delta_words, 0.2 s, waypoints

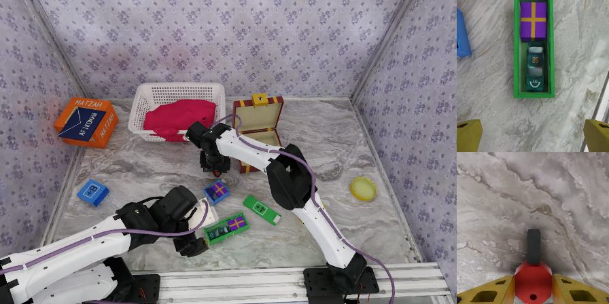R -29 826 501, 0 98 20, 100 1 -4, 25. L -69 749 249, 46 87 20, 40 0 -92, 73. Camera 848, 2 82 57, 100 -2 0

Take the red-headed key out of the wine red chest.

R right 2 up 1 away 1 tipaway 0 close 11 L right 0 tipaway 0 close 1
